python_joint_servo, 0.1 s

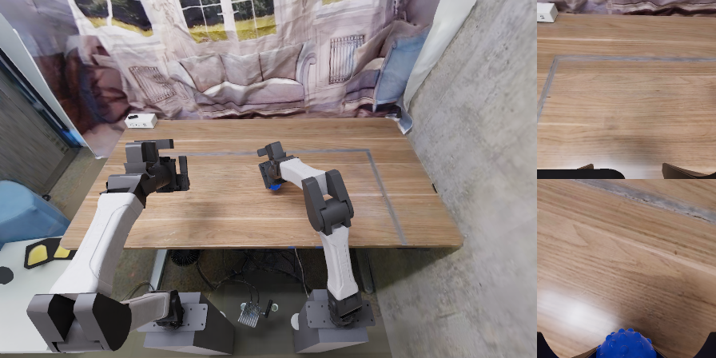R joints 21 126 94 -23 0 0, 484 -67 19, 53 20 -82, 36 -93 0, 48. L joints 1 72 70 -40 1 -1, 337 249 224, 75 -1 -66, 1 -100 3, 74. Camera -113 -40 814, 62 -1 -79, -2 -100 -1
right.servo_j([0.363, 2.206, 1.635, -0.393, 0.004, -0.002])
right.gripper.move(0.048)
left.servo_j([0.010, 1.252, 1.224, -0.699, 0.019, -0.020])
left.gripper.move(0.074)

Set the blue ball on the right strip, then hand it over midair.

right.gripper.move(0.005)
